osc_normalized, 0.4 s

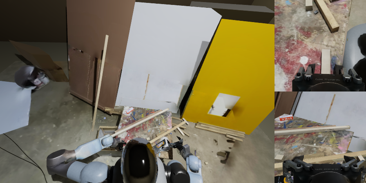R 302 -341 161, 80 20 -57, 25 -97 1, 103. L 277 104 16, 2 -50 -87, -100 -4 0, 52. Camera -49 10 1250, 66 -3 -75, -5 -100 0

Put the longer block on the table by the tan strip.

[0.000, 0.000, 0.000, 0.000, 0.000, 0.000, -1.00, 0.000, 0.003, -0.004, 0.000, 0.000, 0.000, 1.00]
